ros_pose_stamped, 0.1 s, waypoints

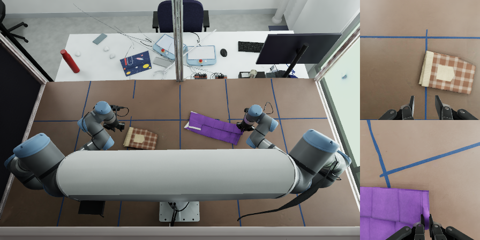R 471 -477 63, 0 1 -100, -32 -95 -1, 12. L 424 416 218, 0 0 -100, -1 -100 0, 44. Camera -163 -26 1544, 44 1 -90, -1 -100 -2
right_pose: {position: {x: 0.4707, y: -0.4769, z: 0.0628}, orientation: {x: -0.987, y: 0.161, z: -0.001, w: 0.004}}
right_gripper: {position: 0.0118}
left_pose: {position: {x: 0.4240, y: 0.4163, z: 0.2176}, orientation: {x: 1.000, y: -0.005, z: -0.001, w: 0.002}}
left_gripper: {position: 0.0442}

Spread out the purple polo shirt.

right_pose: {position: {x: 0.4652, y: -0.5067, z: 0.0371}, orientation: {x: -0.987, y: 0.161, z: 0.000, w: 0.003}}
right_gripper: {position: 0.0001}
left_pose: {position: {x: 0.4240, y: 0.4164, z: 0.2180}, orientation: {x: 1.000, y: -0.005, z: 0.000, w: -0.003}}
left_gripper: {position: 0.0438}
